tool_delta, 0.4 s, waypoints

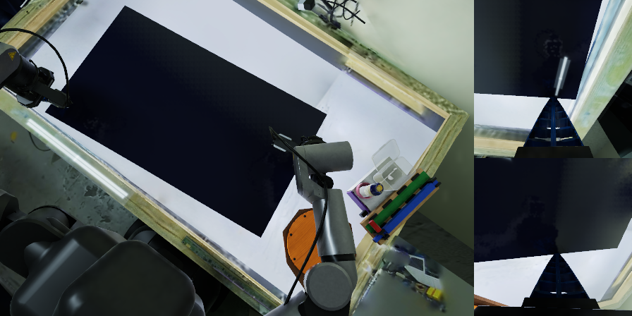R 250 914 197, 13 97 23, 42 -26 87, 0. L -553 914 375, -1 100 1, -41 1 -91, 0. Camera 927, 4 98 20, 100 -4 0

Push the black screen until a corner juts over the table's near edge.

R512504502500503497500 L506506501500501499500
